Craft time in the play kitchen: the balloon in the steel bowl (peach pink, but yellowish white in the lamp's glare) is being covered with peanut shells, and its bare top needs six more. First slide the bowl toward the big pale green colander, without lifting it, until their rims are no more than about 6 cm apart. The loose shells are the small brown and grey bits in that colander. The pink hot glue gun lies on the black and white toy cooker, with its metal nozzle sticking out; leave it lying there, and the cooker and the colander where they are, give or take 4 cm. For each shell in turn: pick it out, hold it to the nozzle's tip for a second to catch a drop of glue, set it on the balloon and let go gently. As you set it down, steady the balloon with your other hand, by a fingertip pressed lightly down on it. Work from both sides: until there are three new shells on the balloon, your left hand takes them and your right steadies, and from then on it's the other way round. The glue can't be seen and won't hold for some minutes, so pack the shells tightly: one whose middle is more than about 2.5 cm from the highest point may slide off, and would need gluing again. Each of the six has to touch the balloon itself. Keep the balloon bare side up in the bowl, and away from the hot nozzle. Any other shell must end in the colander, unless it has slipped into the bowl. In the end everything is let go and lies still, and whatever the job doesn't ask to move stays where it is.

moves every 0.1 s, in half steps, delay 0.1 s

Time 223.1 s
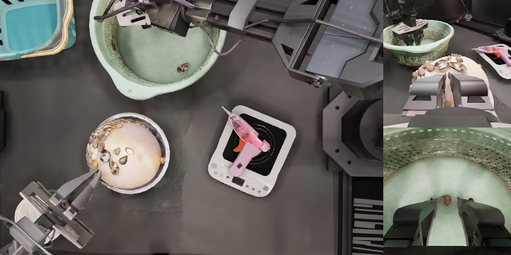C595 R472668310495598521403500474029 L447632225564526572425500567002

R502506500 L500496500
R502506500
R502506498
R502504500
R502504500500500500479
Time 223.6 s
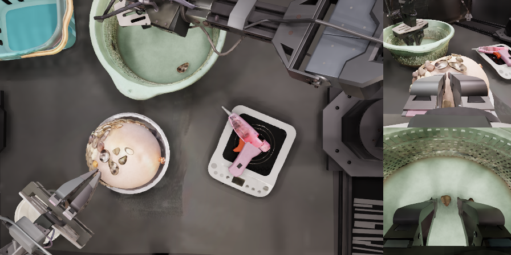C595 R472669310495598521403500474029 L447632225564527572425500566002

R500504500500500500479 L500500500
R504504499500498498489
R506504499500500498495 L502500500
R506504499500500498495
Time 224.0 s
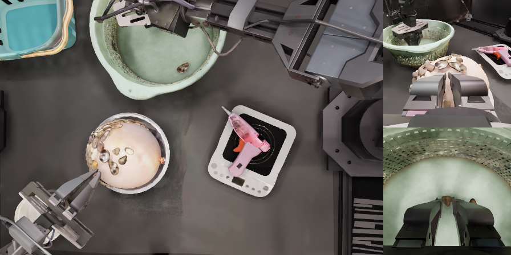C595 R471669310494597521403499474013 L447632225564527572425500567002

R504502501500500498495
R504502501 L500504500
R506504501 L500504500
R504504499 L500504500
R506504499
R504504499 L500504500
R506504499 L500504500
R502502500 L500504500
R504504499 L500504500
R506504501
R504504499
R504504499
R504504499
R504502501
R506506499
R506504499
R504482501500498498504
R504458499
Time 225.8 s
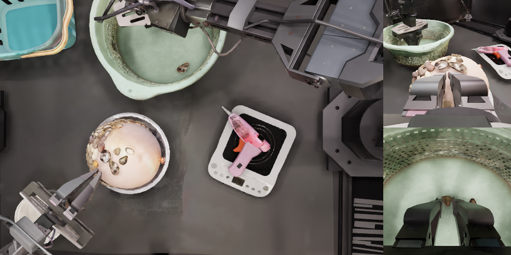C595 R471669310494598521403500474013 L447632225564526572425500567002

R509416490
R507374481
R517348455504494510500
R528346426504490510500 L500498500
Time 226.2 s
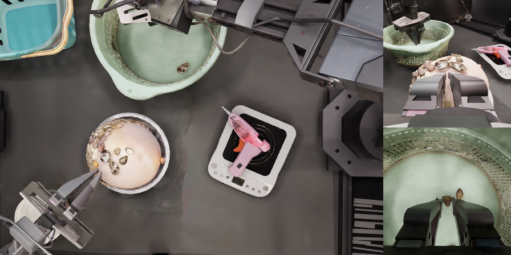C595 R476659308499598520403504475013 L447632225564526572425500567002

R545370393503488508500
R556392379503486506500
R565418373503486506500
R571436370501486506500
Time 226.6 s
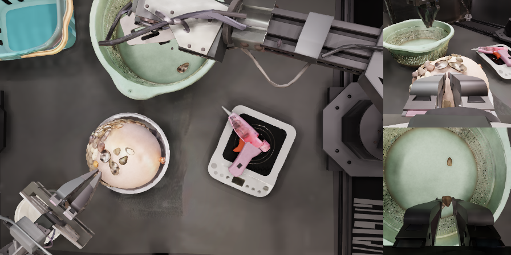C595 R486640291496598521405502470013 L447632225564526572425500567002

R575466369501488504500 L500498500
R577488367501488504500
R569532381501488504500
R561566394501488504500 L500498500
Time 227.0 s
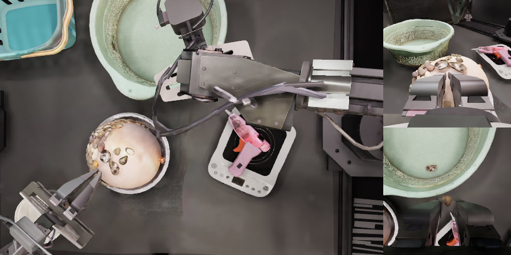C595 R500636269494598520407501464013 L447632225564526572425500567002

R537586433500492502500
R518588462500494502500
R506566485 L500498500
R499548492 L500496500
